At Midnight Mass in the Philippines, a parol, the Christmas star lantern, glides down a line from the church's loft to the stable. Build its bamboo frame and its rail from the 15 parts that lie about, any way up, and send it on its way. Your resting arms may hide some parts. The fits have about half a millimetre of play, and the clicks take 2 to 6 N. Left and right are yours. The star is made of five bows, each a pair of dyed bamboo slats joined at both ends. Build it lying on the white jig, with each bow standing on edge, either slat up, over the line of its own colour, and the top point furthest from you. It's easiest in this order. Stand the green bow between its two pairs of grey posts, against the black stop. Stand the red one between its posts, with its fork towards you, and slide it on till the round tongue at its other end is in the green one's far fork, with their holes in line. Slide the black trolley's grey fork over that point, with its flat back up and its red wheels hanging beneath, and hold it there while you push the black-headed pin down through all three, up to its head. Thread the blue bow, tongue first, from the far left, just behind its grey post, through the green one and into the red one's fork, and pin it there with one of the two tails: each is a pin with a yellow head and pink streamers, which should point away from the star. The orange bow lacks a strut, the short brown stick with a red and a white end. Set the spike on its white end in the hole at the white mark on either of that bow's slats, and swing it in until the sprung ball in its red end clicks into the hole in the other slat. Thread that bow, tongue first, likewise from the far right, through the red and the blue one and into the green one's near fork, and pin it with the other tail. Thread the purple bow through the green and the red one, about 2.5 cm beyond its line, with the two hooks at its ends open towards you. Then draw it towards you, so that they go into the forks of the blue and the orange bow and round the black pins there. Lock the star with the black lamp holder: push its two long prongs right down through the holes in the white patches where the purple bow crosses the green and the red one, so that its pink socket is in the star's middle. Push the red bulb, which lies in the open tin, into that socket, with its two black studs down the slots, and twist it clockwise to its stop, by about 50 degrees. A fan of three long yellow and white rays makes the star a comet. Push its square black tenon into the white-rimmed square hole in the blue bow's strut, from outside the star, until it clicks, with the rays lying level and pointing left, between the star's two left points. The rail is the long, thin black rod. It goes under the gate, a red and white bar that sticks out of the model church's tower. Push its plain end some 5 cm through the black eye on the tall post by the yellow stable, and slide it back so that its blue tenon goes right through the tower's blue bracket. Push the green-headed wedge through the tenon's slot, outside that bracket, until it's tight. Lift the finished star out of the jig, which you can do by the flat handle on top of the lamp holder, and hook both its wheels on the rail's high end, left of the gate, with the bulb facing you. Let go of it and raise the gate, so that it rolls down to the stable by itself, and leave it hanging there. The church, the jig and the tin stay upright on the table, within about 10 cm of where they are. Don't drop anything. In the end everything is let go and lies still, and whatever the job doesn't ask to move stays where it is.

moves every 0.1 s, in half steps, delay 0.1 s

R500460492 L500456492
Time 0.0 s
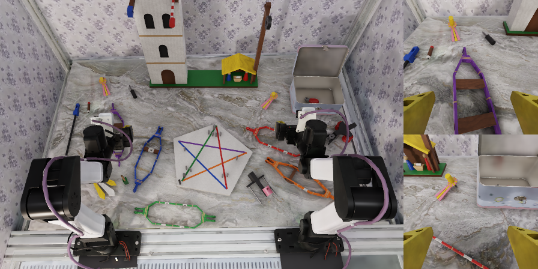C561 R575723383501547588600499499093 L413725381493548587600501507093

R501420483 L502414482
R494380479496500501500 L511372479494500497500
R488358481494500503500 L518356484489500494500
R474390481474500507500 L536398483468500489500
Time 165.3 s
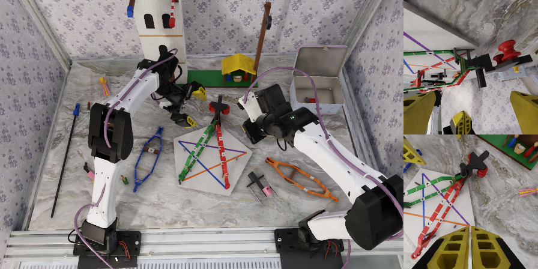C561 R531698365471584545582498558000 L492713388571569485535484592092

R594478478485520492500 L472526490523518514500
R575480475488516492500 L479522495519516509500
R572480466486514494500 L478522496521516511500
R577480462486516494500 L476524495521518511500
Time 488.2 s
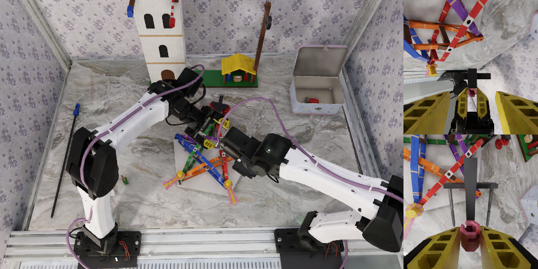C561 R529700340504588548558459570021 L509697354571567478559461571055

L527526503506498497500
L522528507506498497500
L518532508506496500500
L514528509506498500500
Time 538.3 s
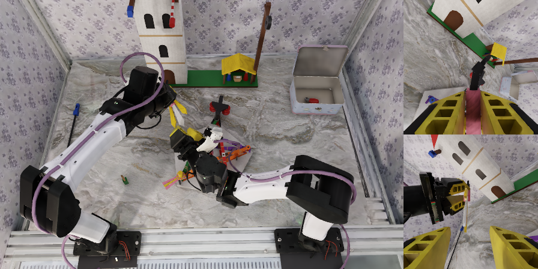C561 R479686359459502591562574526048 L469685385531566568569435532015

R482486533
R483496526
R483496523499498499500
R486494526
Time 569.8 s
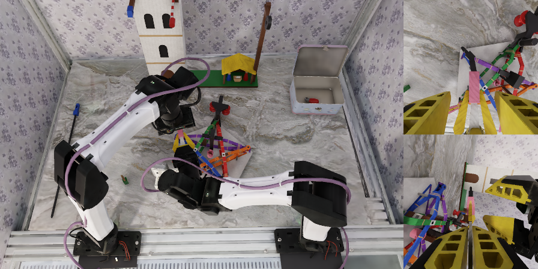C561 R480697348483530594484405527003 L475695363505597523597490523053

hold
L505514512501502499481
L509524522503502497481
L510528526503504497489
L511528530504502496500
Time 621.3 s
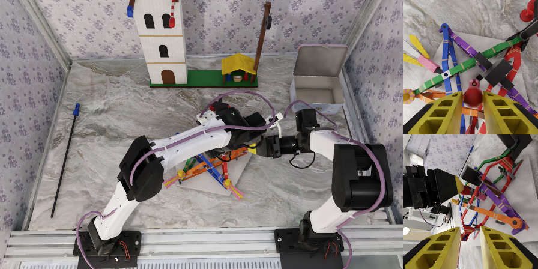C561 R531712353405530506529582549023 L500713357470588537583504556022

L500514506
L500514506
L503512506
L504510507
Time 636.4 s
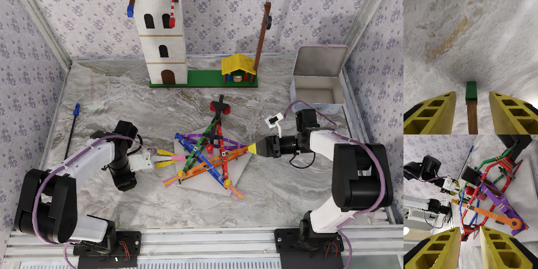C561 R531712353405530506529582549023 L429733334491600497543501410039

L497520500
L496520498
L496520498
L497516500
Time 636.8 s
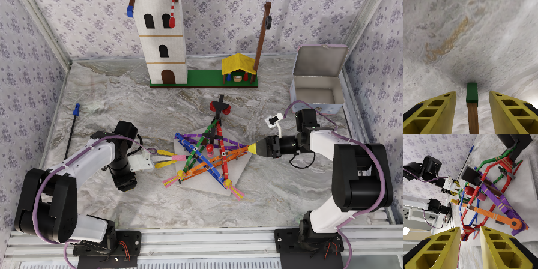C561 R531712353405530506529582549023 L429734334491600496544501410039

L499508501
L500504503
hold
hold
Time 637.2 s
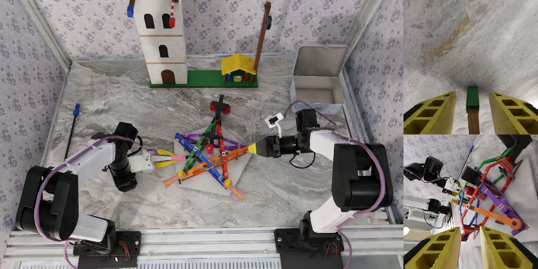C561 R531712353405530506529582549023 L429735334491600497544501410039

hold
hold
L500500497499500501461
L500500497499500501461
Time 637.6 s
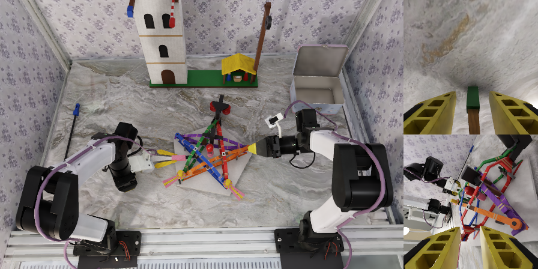C561 R531712353405530506529582549023 L429735334491600497544501410018

L500500497499500501482
L499498499500500500488
L499498499500500500488
L500498497500500500488
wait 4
L501466504501498499490
L501434510504496499490
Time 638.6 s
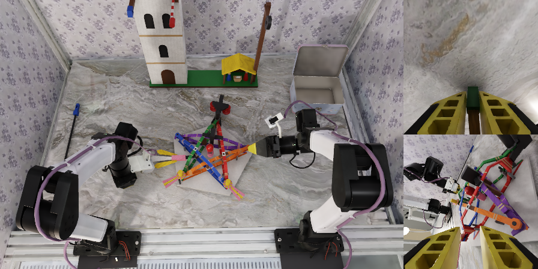C561 R531712353405530506529582549023 L429735334491600497544501410013

L503438538517484495490
L506456565530474491490
L504482575533466489490
L506492592540460485490
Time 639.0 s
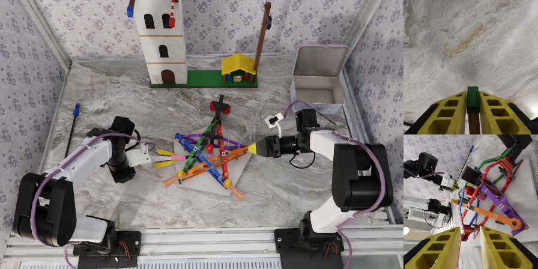C561 R531712353405530506529582549023 L429729339493600503550506414013

L507492608548458481490
L508490615549458479490
L507488614550460478490
L505488612549460477490
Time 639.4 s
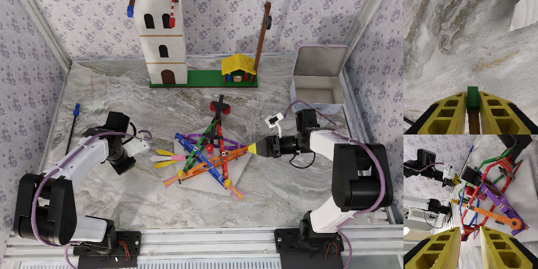C561 R531712353405530506529582549023 L428729351497598521565518426013

L502482612551460475490
L501476613552460474490
L495470613554462473490
L491464611554462473490
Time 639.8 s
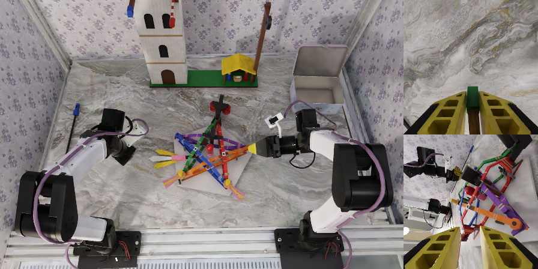C561 R531712353405530506529582549023 L427728362500592539579524443013

L487466610555462471490
L484468607555462471490
L479478604555462471490
L472480602556462473490
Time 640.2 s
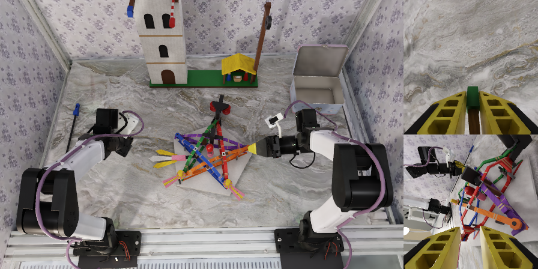C561 R531712353405530506529582549023 L424728372500584555589525463013

L466480596559460473490
L461474590561460471490
L455464584563462472490
L450456579566462472490
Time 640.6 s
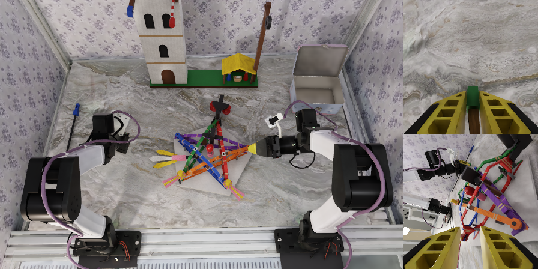C561 R531712353405530506529582549023 L417733378496574567597520484013

L450448567569464472490
L452442560570466473490
L457444551568470476490
L461450544562476479490
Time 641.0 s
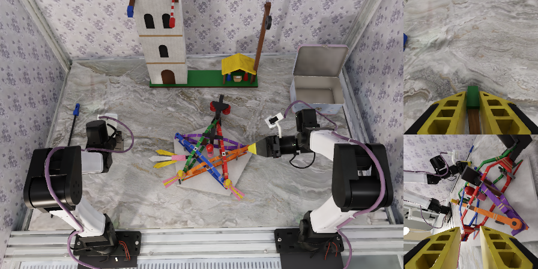C561 R531712353405530506529582549023 L410735382490560579599511505013

L470452538553480484490
L479460533543486488490
L489466529534492493490
L492470527528494496490
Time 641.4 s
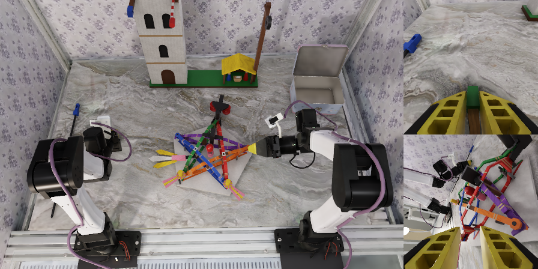C561 R531712353405530506529582549023 L407735383487550586599504513013

L492476524524496497490
L492482521520496498490
L494486517517496498490
L494486514516496496490
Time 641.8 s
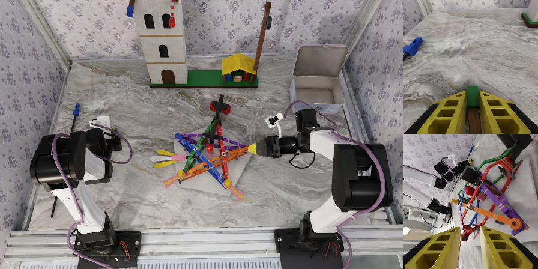C561 R531712353405530506529582549023 L407735385487546588599503513013

L494486511513496496490
L494486511510496496490
L494486508510496496490
L493486510510496496490
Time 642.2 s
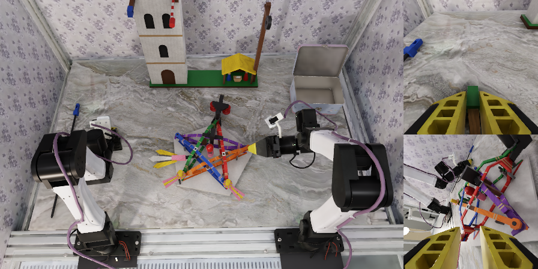C561 R531712353405530506529582549023 L407735385487545588599503513013

L493486510510496496490
L495486510509498498490
L497486508510498499490
L498486507508500500490
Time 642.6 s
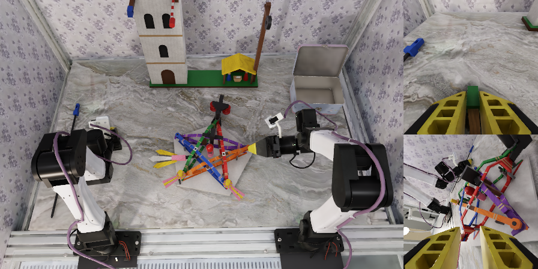C561 R531712353405530506529582549023 L406735385486544589599501515013

L498486507507500502490
L500486506
L501490504
L501492504
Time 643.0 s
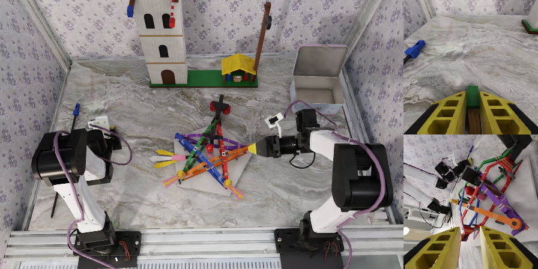C561 R531712353405530506529582549023 L406734386486542590599501515013

L500494503
L501496501
L501496501
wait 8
L499502501
L499506501
L500504500
L501504501
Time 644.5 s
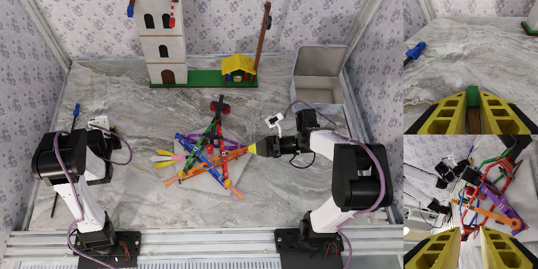C561 R531712353405530506529582549023 L406734386486541590599501515013

L500506500
L500506500
L500506500
L500508500
L500508500
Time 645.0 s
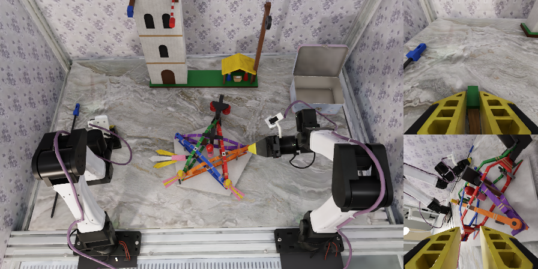C561 R531712353405530506529582549023 L406733387486540590599501515013

L500510500
L500506500
hold
hold
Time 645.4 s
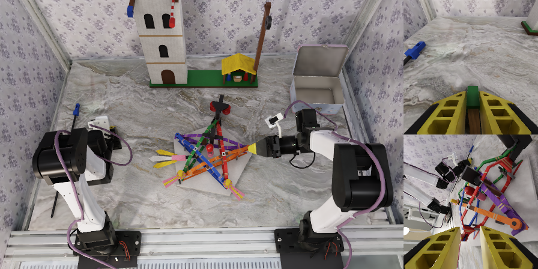C561 R531712353405530506529582549023 L406734386486541590599501515013

hold
L500500500500500500514
L500498500500500500513
L500488500500500500511
L500478500
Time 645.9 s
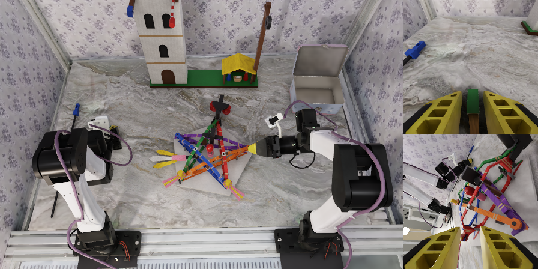C561 R531712353405530506529582549023 L406734386486541590599501515025

L500440500
L500402500
L500418500
L500464497493500498500
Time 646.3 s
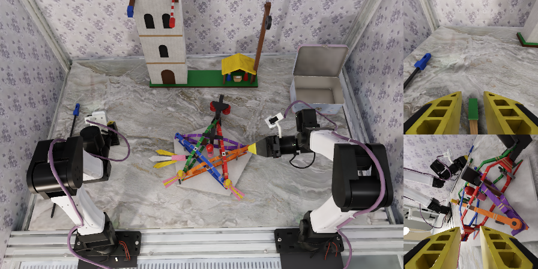C561 R531712353405530506529582549023 L406719388485534593599501515025

L502522487483500496500
L502538485480500496500
L503526489486500497500
L502520490489500497500
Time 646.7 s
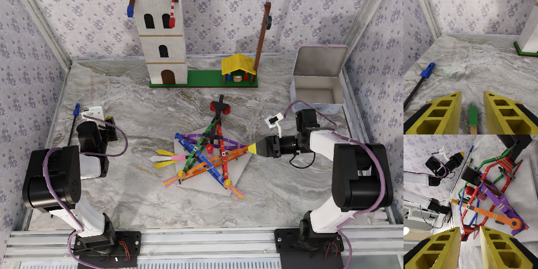C561 R531712353405530506529582549023 L406720387485538591599501515025

L502512493493500498500
L500504497
hold
L500494500
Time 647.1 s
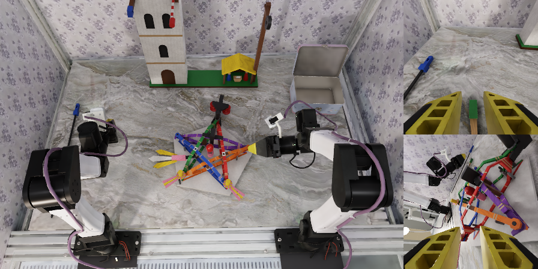C561 R531712353405530506529582549023 L406723386486542590599501515025

L501492501
L501492501
L500492503
L499492501
L500492503
L501492501
L501494501
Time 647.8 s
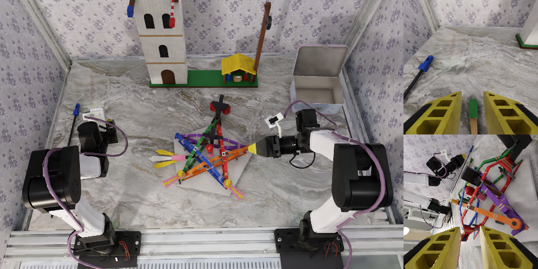C561 R531712353405530506529582549023 L406723386486542590599501515025

L500496503
hold
hold
L479498522492502500527
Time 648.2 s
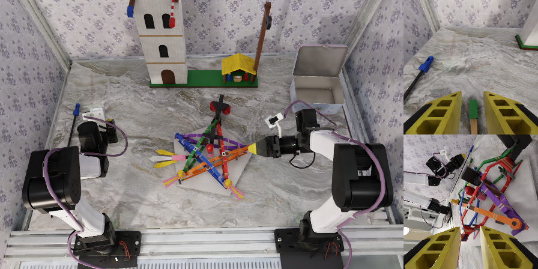C561 R531712353405530506529582549023 L406722386486541590599501515025

L459498544483502499527
L451500553479502498515
L446522544466506499500
L445558529451510497500
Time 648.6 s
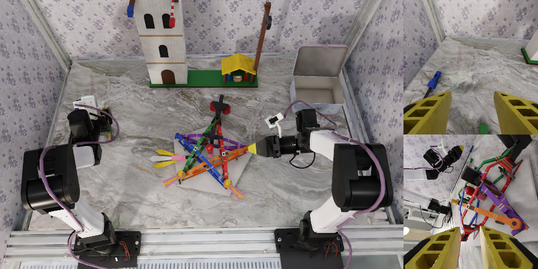C561 R531712353405530506529582549023 L398714396484540590599501517051

L454572515449510498500
L450578505446512498500
L450586499442516496500
L465578494451514497500
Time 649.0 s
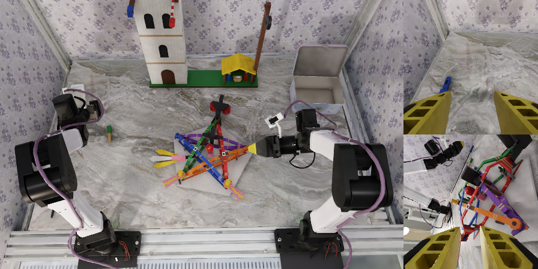C561 R531712353405530506529582549023 L387717402486555582599504514051

L462574486452514495500
L473574476454516494500
L468570480455516492500
L480562478465512491500
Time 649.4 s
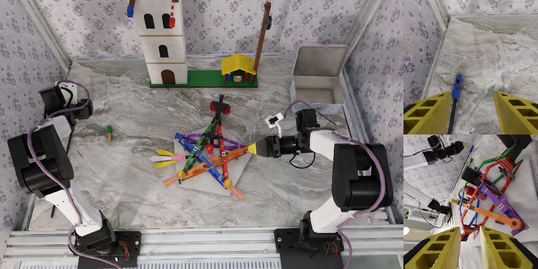C561 R531712353405530506529582549023 L379720403488566574599506510051

L486558472466510490500
L493556471468512489500
L490550477471512489500
L488548475474510489500
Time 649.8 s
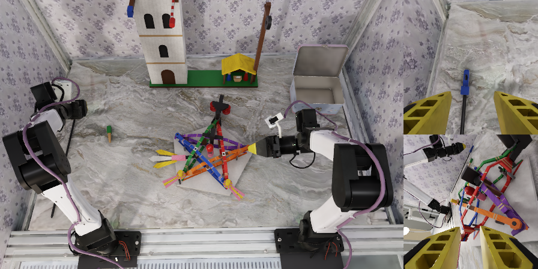C561 R531712353405530506529582549023 L374722402491573568600506507051

L494550476475508490500
L498550477476510489500
L497548479476510489500
L494546479476508489500
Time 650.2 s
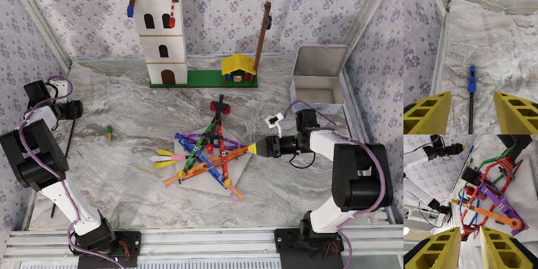C561 R531712353405530506529582549023 L372723401494576564600505504051

L499542479479506489500
L506542480482506489500
L512544481483506491500
L512542484486506491500
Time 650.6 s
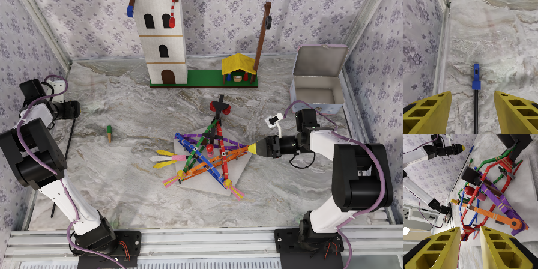C561 R531712353405530506529582549023 L370723400495578562600504504051

L509540486486504491500
L509540486486504491500
L508534488488504492500
L506520489493502495500
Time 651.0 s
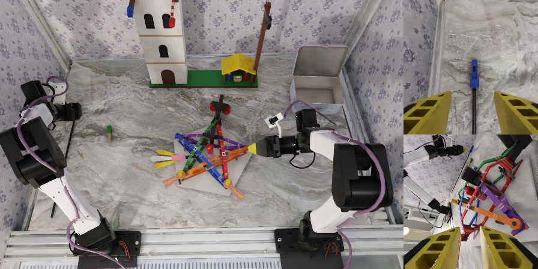C561 R531712353405530506529582549023 L371727399498581558600501502051

L503506494
hold
hold
L498512513
